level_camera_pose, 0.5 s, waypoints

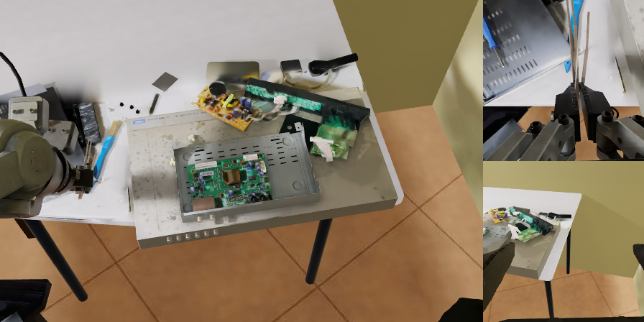R 376 660 363, -37 27 89, 92 0 38, 100. L -254 817 466, 1 92 39, 100 -1 -1, 4. Camera 887, 0 85 53, 100 0 0
R594665341463527589592500538100 L436704367501592539600499499004

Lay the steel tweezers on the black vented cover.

L423705379488592537595501530000
